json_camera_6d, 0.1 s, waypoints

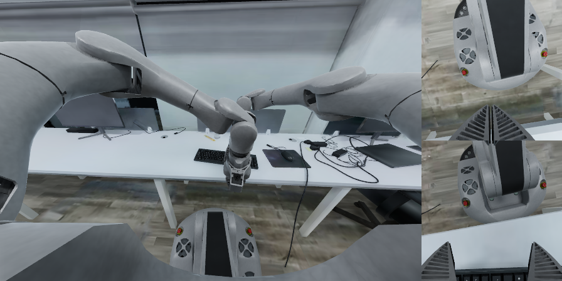R 147 134 690, -2 91 41, -97 -12 21, 119. L 106 221 543, 4 76 64, -97 -12 20, 3. Base. Camera 557, 0 -86 -51
{"right": {"position": [0.147, 0.134, 0.690], "rotation": [-0.235, 0.397, -0.887, -0.972, -0.116, 0.206], "gripper": 0.119}, "left": {"position": [0.106, 0.221, 0.543], "rotation": [-0.229, 0.634, -0.738, -0.972, -0.115, 0.203], "gripper": 0.003}, "base": [0.000, 0.000, 0.000]}

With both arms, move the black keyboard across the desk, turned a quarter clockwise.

{"right": {"position": [0.147, 0.134, 0.690], "rotation": [-0.238, 0.398, -0.886, -0.971, -0.119, 0.208], "gripper": 0.119}, "left": {"position": [0.106, 0.221, 0.543], "rotation": [-0.226, 0.636, -0.738, -0.973, -0.116, 0.199], "gripper": 0.004}, "base": [0.010, 0.000, 0.002]}
